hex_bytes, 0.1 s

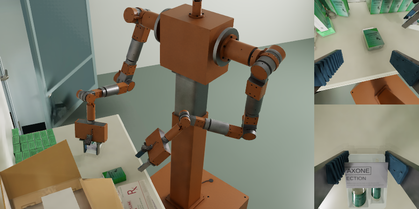R -334 1262 1424, -5 98 -21, -97 0 25, 60. L -78 1183 1258, -70 70 -12, -18 0 98, 82. Base. Camera 1303, 0 56 83, 100 0 0

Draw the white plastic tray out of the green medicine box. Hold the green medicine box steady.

7BA80B80180F7FE7B35A07E27E57EA7FD7FA80A136800800800
